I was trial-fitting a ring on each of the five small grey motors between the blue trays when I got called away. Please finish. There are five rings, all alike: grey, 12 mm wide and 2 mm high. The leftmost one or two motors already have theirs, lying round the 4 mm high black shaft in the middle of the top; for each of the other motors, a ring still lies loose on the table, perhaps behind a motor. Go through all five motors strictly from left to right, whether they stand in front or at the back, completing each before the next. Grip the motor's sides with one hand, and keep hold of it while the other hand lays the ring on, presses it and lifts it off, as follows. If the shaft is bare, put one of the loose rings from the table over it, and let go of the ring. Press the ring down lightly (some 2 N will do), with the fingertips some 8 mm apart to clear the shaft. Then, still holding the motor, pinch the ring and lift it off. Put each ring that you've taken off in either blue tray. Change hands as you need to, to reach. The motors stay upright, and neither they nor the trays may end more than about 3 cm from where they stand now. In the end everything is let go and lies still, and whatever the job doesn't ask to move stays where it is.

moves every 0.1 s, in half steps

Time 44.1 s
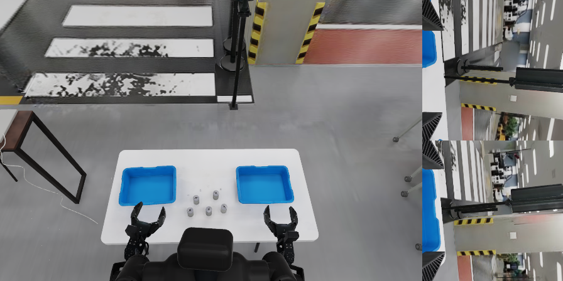C556 R589796361501499600600507499106e566775217 L439790358524506597597493476106e438772212

R472512498496494500492 L518514504492510503487
R444522497492488499492 L537528509486520505487
R446520499492488499493e545482490 L533518509490518505489e419496515
R446520499494488499488e560480493 L529516510491516507482e409490518
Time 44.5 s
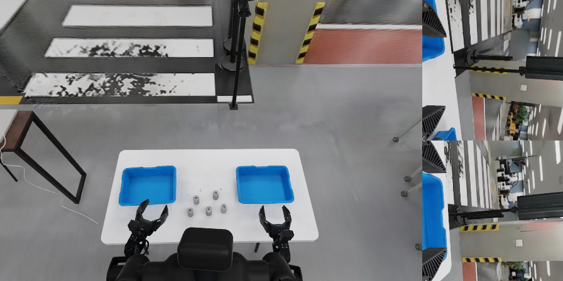C556 R581800361495504600600506505098e570773216 L445794359534514593594494467092e429773214

R433526496492486499490 L535526505487518509486
R425532494490486499493 L537524507485518507489
R450520496494490499500e548486504 L527512508490512505495e452500524
R450518498494490499491e565486509 L525510508492512505485e452500528
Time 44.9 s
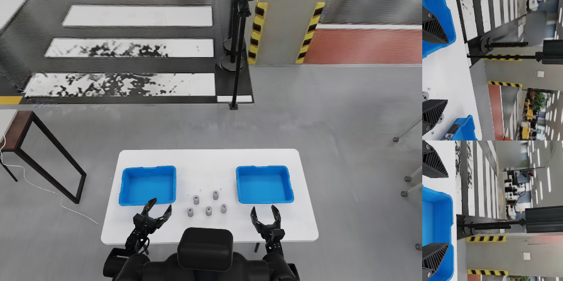C556 R569804361488509599599505512089e577771216 L450799360542525587590495458079e417772219

R433526496492484497492 L531522507487514507486
R425530494490484499493 L535522509485516509490
R450518498494490499500e531498511 L525508508493510507500
R448514498494490499491e536498517 L523510508491510509486
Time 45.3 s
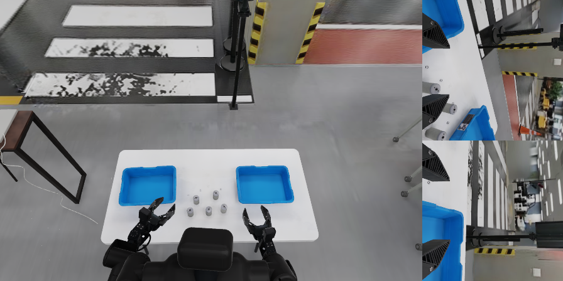C556 R557810360479515597598504520081e584770218 L456804361548536580587495450066e410774226

R436522497492486497491 L529520506485512511486
R425526496492484497493 L533514511487514511489
R450514498496488498500 L525510508491510507500
R450516498496490498491 L523510508491508509485
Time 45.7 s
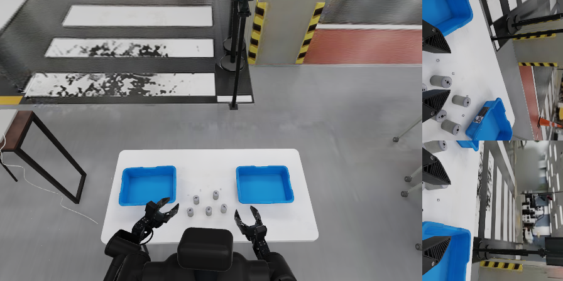C556 R546814359471521594596503529073e586772221 L460808362551547572583496444052e405777236

R438522499494486497491 L527518506487510511486
R428526498492484497493 L531516509487512513489
R450516498494490497500 L521508508491508509500
R448514498496490498491 L523508508491508509485
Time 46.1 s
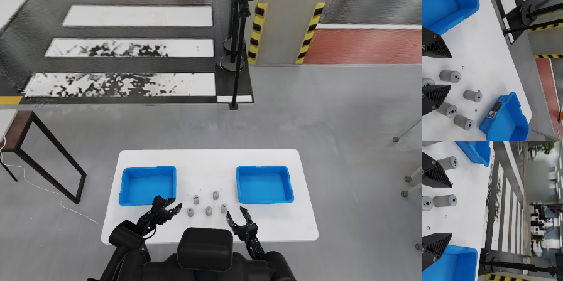C556 R534819359464526590593503536064e586775224 L465812363551558564580497440039e402780248

R438520497494486497491 L525518506485510513486
R427526496492484495493 L529516510485512515490
R450516498496490496500 L519508510493508511500
R448514498496490498494 L519510508491506511491
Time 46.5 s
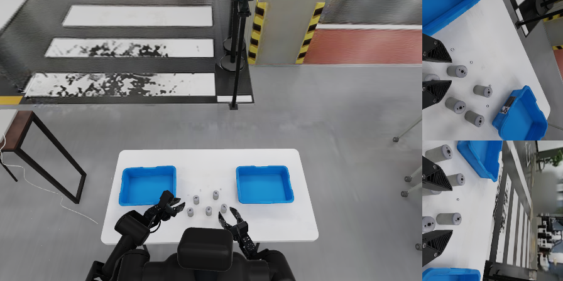C556 R523824358458531585590502544056e586778229 L469816364548568555576498435027e402783262

R438524497494486495495 L520520504485508513491
R428526498494484495500 L529514512485510513493
R450516500496490498500 L519510508491506511500
R450518498494490497500 L521508508491506511500
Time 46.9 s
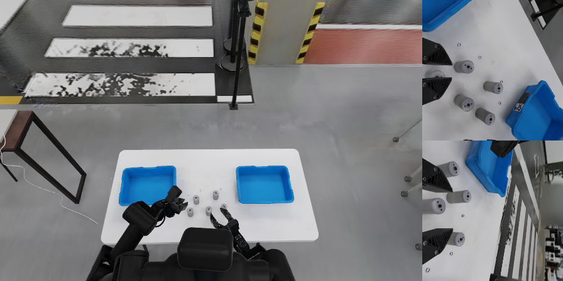C556 R511828358452537579586501552053e584782234 L473820365544577545573499431019e405783277

R437524495494486495500 L520518504485506515500e490472591
R427522496494484495500 L521516512485506517500
R450518498496490496500 L505514514489504515500e477454584
R456512500498492498500 L507516513487504517500e489452587
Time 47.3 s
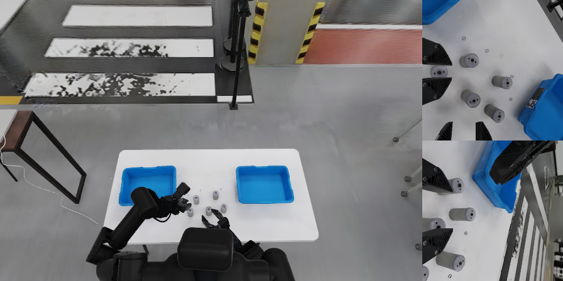C556 R500833357446541574581500559053e581786239 L477823365538585536570499429019e403777293

R456516498496490496500e499514532 L511520511485506517500
R458514498496490496500e501514534 L511520511487506515500
R468510501498492496500 L511516507491504513500
R482508498 L506508503495502506500
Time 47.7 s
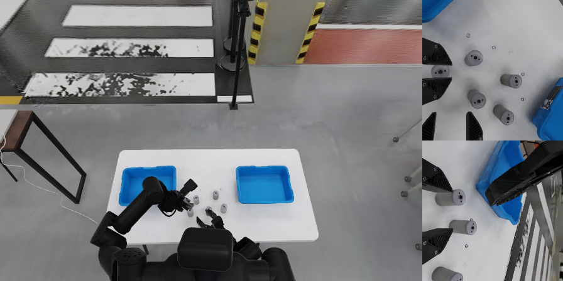C556 R493835357444545569578500563053e580788245 L479826367531591528568499427019e405771306

R484506499 L502510504495502506500e496474528
R482508500498496498500 L502514502495502508500e499472530
R480504500e504506520 L500516504495502508500
R484502501 L504516500495502506500
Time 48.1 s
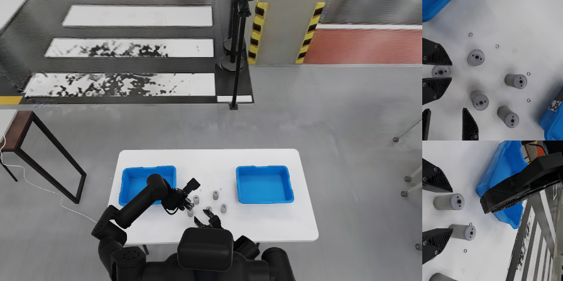C556 R490836357443546568577500564053e580789247 L480829367527593524567500426019e405767311

R488506497500496498500 L504510500496502504500
R488506497 L502510500e487472517
R486504499498496498500 L500512502e477466514
R488506499 L494512500
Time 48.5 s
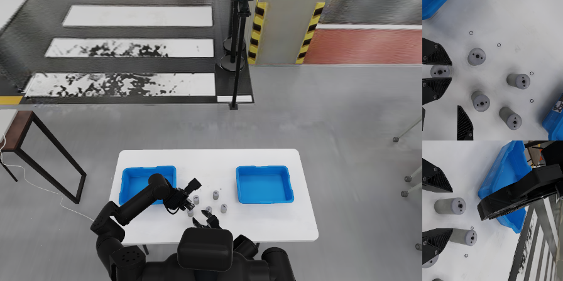C556 R488838356442547566575500566053e579790249 L480831367526594523567500426019e404764314

R494500500 L502506498
hold
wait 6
R485522511 L496520498
R472544520 L494542495
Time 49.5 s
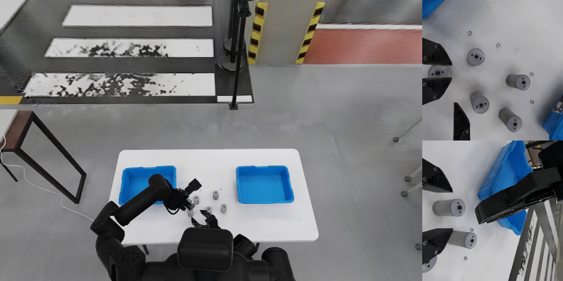C556 R485840358441547566575500566053e578791251 L480834368526594524567501425019e404764313

R468552525 L495542486
R474546524 L497530488e488484503
R480536522e491510539 L498518496e487476509
R485524515e501506536 L494512499
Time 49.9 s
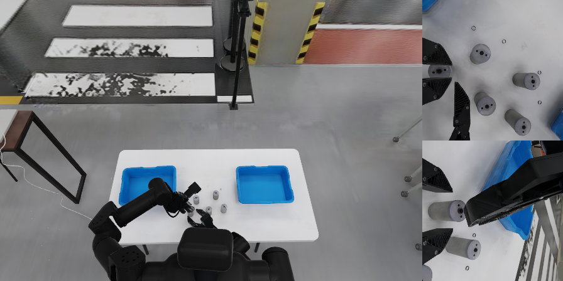C556 R480849362442547566575500566053e573793257 L480839366526594523566500425019e402762313

R489520515 L498510498
R489518513 L498510500
R489514513 L498510498
R491510511e504502526 L498510498e495486506
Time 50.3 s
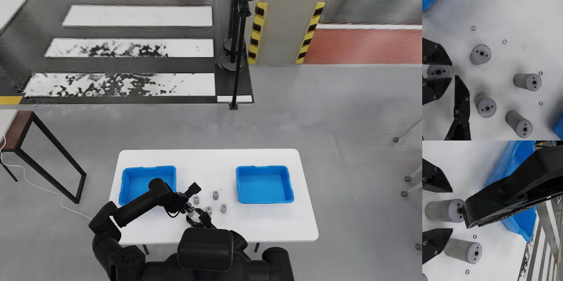C556 R478852364442547566575500566053e572794261 L480841366526594523566500425019e402762313

R493508509e510500525 L500508496e495484508
R495508508 L496504500
R495508508 L498502500
R493508511
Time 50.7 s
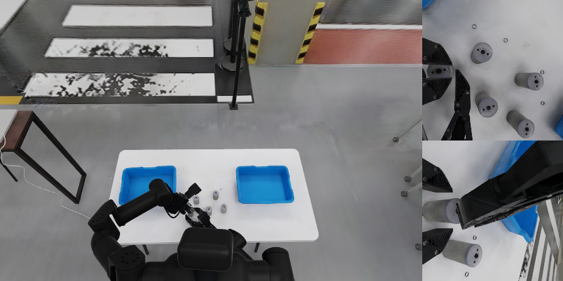C556 R477854366442547566575500566053e572794265 L480842366526594523566500425019e401760314

R495506508
R496502504500500500475e509498517
R498500502500500500475e513498515
R502500502502500500481
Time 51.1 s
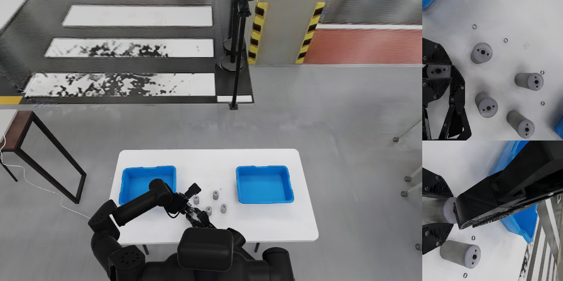C556 R476854366442547566575500566035e572795267 L479842366526594523566500425019e401760314

R500500500500500500493
R500500500500500500494
R502502498500500500494
R502500500
R500500500
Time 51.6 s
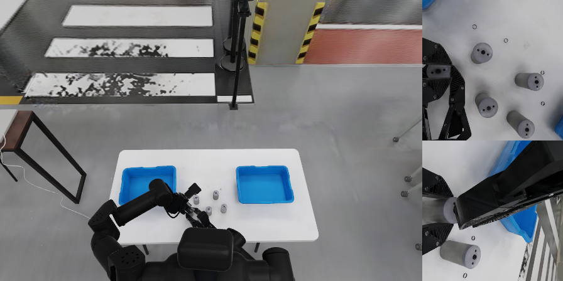C556 R476854366441547566575500566035e573794267 L479842366526594523566500425019e401760314

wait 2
L498502498500500500490
L496506496500500500490
L496508496500500500492
L500506496
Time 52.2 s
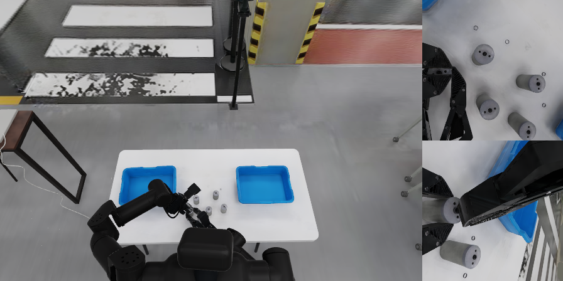C556 R476854366441547566575500566035e573794267 L479843366526594523567500426009e401760313

L502504496
L502504498
L502504498
L502504498e499492506
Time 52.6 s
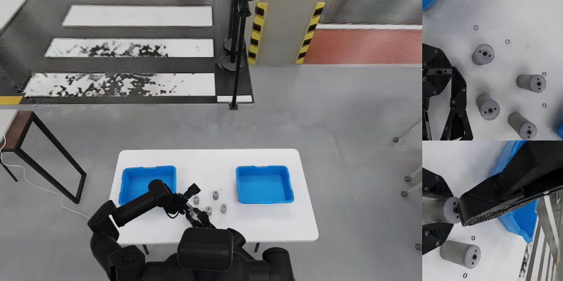C556 R476854366441547566575500566035e573794267 L479843366526594523567500426008e400760313

L502504498e499492506
L498502500
L498502500
L498502500
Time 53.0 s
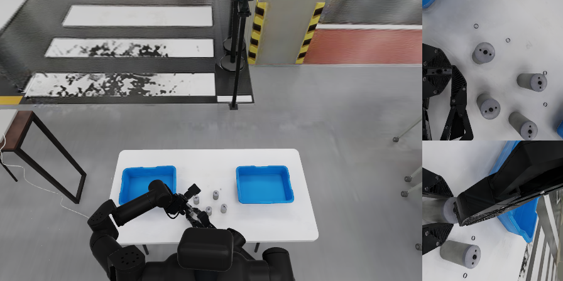C556 R476854366441547566575500566035e573794267 L479844366526594523567500425008e400759314

L500502500
L500504500
hold
hold
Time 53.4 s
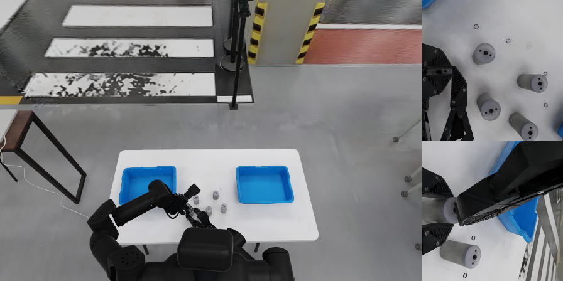C556 R476854366441547566575500566035e573794267 L479844366526594523567500425008e400759314

L502502498
L502504498
L500504498
L500504498
L500500500
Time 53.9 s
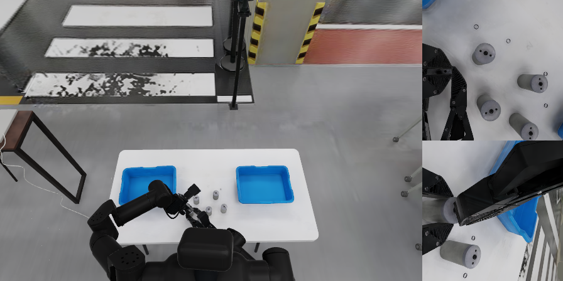C556 R476854366442547566575500566035e573794267 L478844366526594523567500425008e400759314

hold
hold
hold
hold
L500502500
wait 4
L500498500
L500496500
L500496498
L502494500
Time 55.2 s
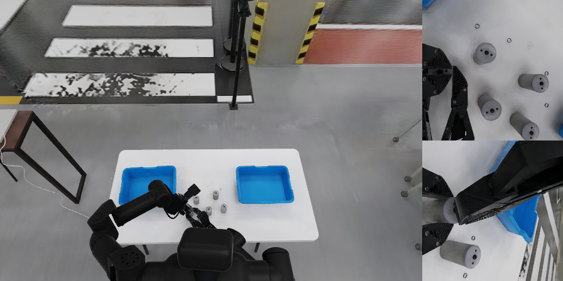C556 R476854366442547566575500566035e573794267 L478844366526594523567500426008e400759314

L502496500
hold
L502500502
L502502502
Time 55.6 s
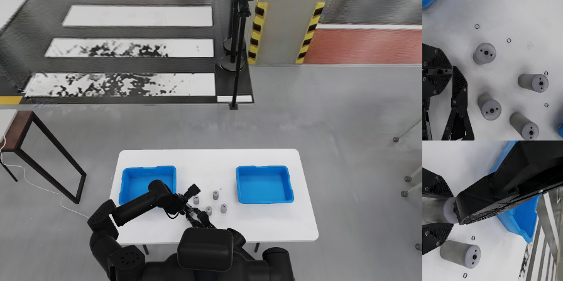C556 R476854366442547566575500566035e573794267 L478844366526594523567500426008e400759314

hold
L502504500
hold
hold
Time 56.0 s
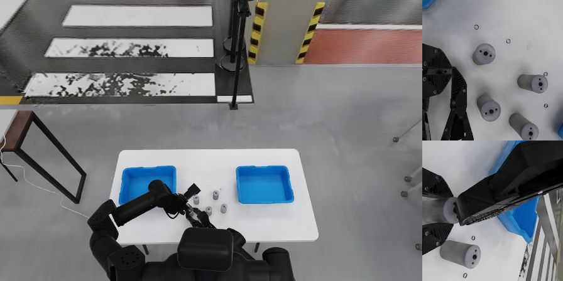C556 R476854366442547566575500566035e573794267 L478844366526594523567500426008e400759314

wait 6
L502498498
L502494498
L504494498
L504496498
L502496500
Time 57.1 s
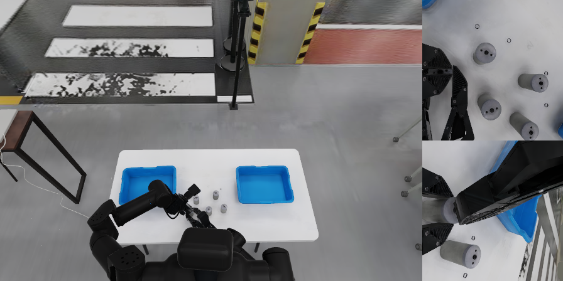C556 R476854366442547566575500566035e573794267 L479844366525594523567500426008e400759314

L502498500
L502500500
L502502500
L502504500
L502506498
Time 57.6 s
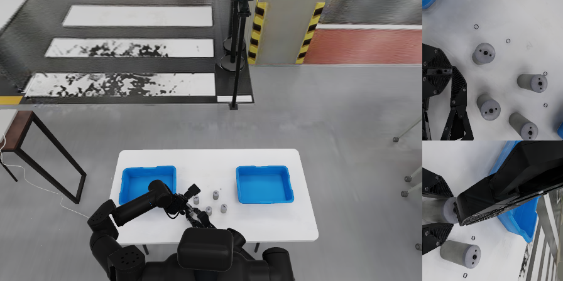C556 R476854366442547566575500566035e573794267 L479844366526594523567500426008e400759314

L502504498
L502502498
hold
hold
hold
hold
L502502498
hold
hold
hold
hold
hold
L502502498
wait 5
L502498500
L502496500
L502494500500500500511
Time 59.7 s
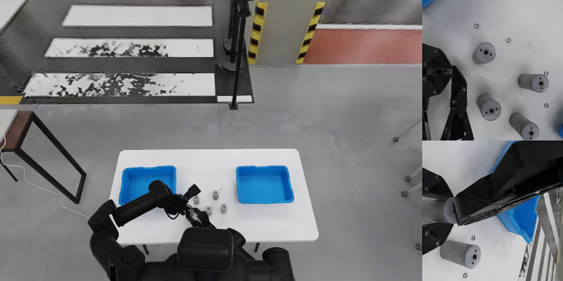C556 R476854366442547566575500566035e573794267 L479844366525594523567500426009e400760314

L502494500500500500511
L500498502500500500508
L500502504
L498502504
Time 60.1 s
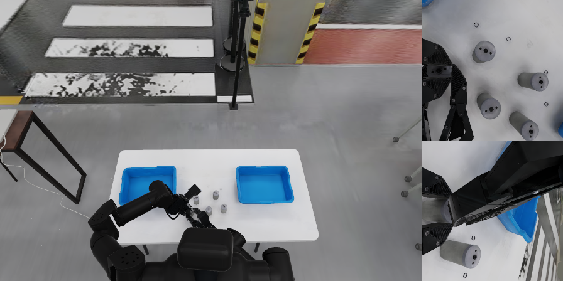C556 R476854366442547566575500566035e573794267 L479844365526594523567500425018e401760314

L498504502
L498504502
hold
hold
hold
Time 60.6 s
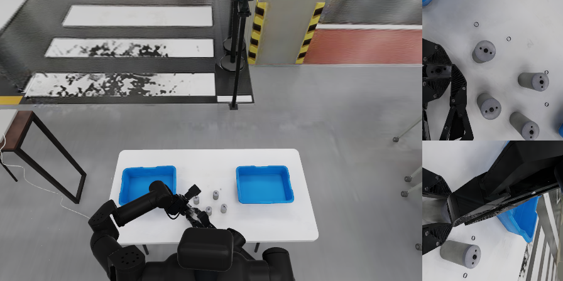C556 R476854366442547566575500566035e573794267 L479845366526594523567500425018e401760314

L498500502500500500489
L498500502500500500489
L500500500500500500492
hold
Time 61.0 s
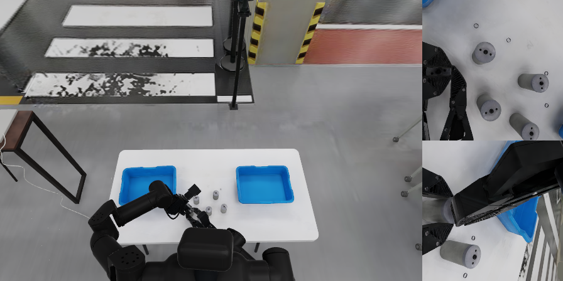C556 R476854366442547566575500566035e573794267 L479845366525594523567500425011e400760314

hold
hold
L500500498500500500504
L500500500
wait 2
L489474507
L477448516
L480452522502502500500
L467472535
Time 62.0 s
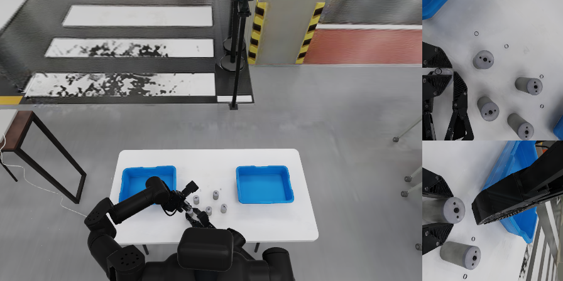C556 R476854366441547566575500566035e573794267 L476839368526594522566499425011e398756315

Re513498513 L447488539502504502500
Re515498517 L432488550
L455490536
L455496536500500500500
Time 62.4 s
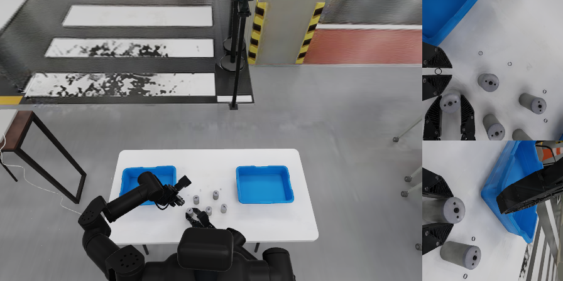C556 R476854366441547566575500566035e574794269 L466837374527594522564500423011e394751314

L447502541500502500500
L430504550502502502500
L453502534
R502500502500500500517e511498513 L453508534
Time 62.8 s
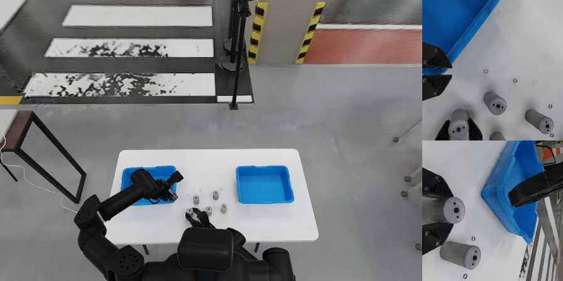C556 R476854366441547566575500566036e575794269 L456839381527594521563499422011e392748314

R502500500500500500517e511498513 L449514540502502500500
R500500500500500500514 L434518546
R496498498500500500506 L451510532
L456520530500500502500
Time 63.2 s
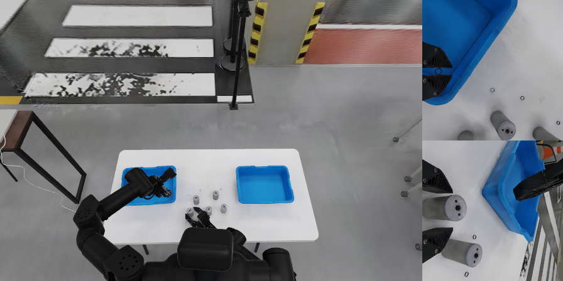C556 R477855366442547566575500566050e576794271 L447842388528594521562500421011e391746314

R496498498 L455532536
R496498498 L445542537500502502500
R496498498e507498509 L464526525
R511478483e530492496 L477536514
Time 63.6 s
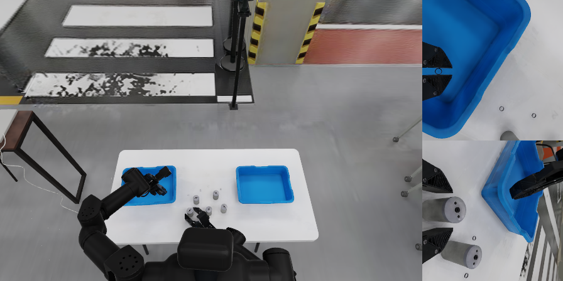C556 R477854366442547567575500566051e577793271 L439849394528594521560500420011e394748315

R528458470 L489550513
R535448483492490495500 L490554501
R539448509485480487500 L492542499
R542450549489478485500 L494518504502500502514
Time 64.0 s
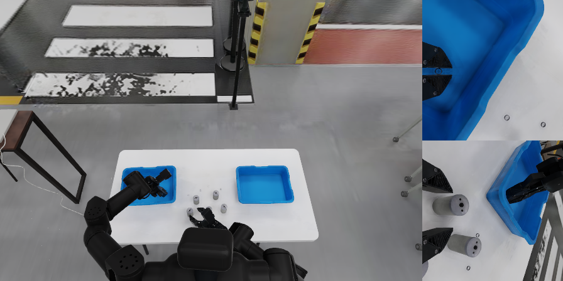C556 R484846363439556556568501573051e587790275 L438858394527594521560500420012e397752316

R537468557491482487500 L496504502500500502509
R528484546493488489500 L498496504500500500506
R521490536495488490500 L498496504e500508496
R519496531493490493500 L495496506e500506494
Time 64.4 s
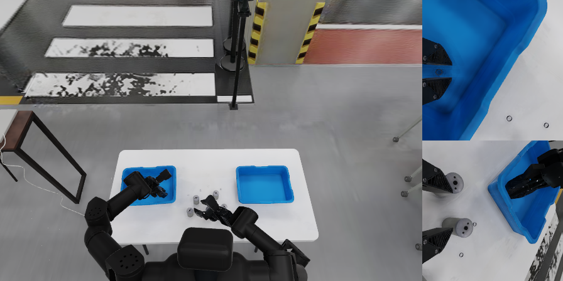C556 R489843372439564547561500580051e590787287 L438859394527594520560500420019e397753316

R518500529495492492500 L498498504
R512500521496494494500 L500496504
R509500517498494494500 L500496504
R507500511498494496500 L498496504
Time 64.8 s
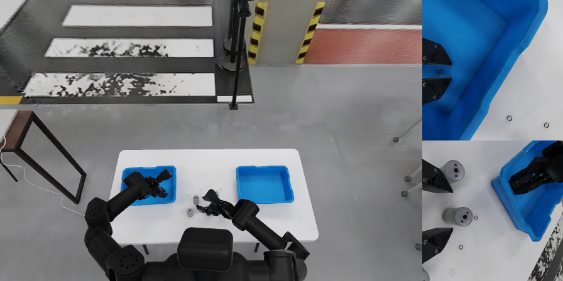C556 R491843376439567542557500582051e590785293 L438859394527594520560500420019e397753316

R507502511498496496500 L498496504
R509504509498496496500 L498496504
R505502510498496496500 L498496504
R507502511498496496500 L498496504
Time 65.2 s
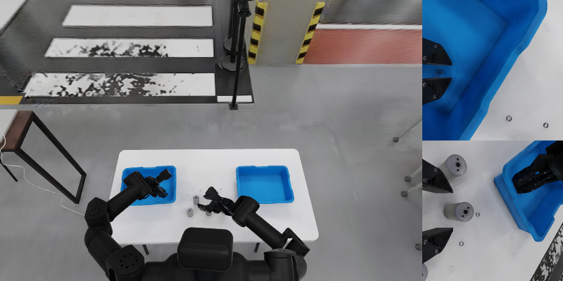C556 R493844378440570539555500584051e590783296 L438859394527594520560500420019e397753316

R505500508 L500498504
hold
hold
hold
R485524507 L500468502500504500500
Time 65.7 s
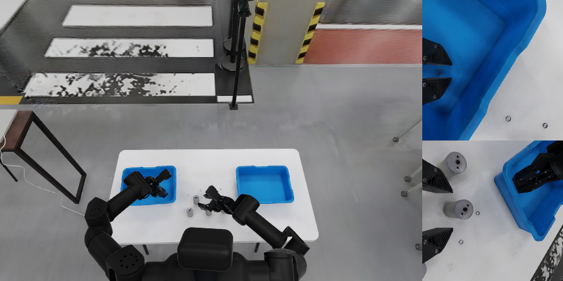C556 R493844379440570539554499584051e589783297 L438858394528594520560499420019e397752316

R469544517 L500438500500510500500
R471536510 L500446506504508500500
R479528510 L516454503502516500500
R479528514 L532448495500526502500
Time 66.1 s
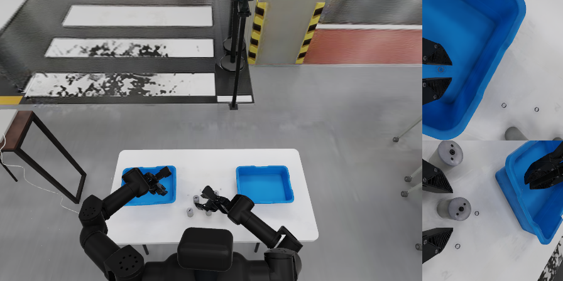C556 R488852382440570539554500584051e584785300 L440848394529594517551500414019e394748316

R477528510 L533442505502526502500
R483522509 L544458502500526500500
R487516507 L558470499500528500500
R489512507 L562476499500526500500
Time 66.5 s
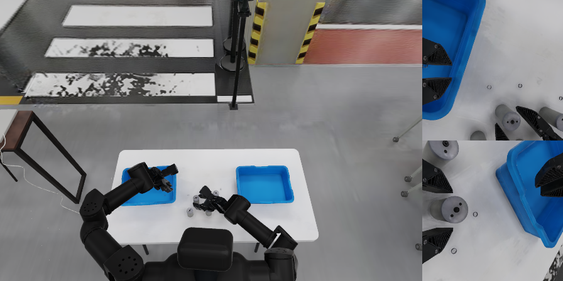C556 R485856384440570539554500584051e580785301 L450839394532594512534500406019e396744320

R492506503498500500477 L562490499500526500500
R496500500500500500477 L566502498500528500500e534514521
R496498500500500500482 L562506499500526500500e534516519
R498498500500500500493 L558522497500524500500
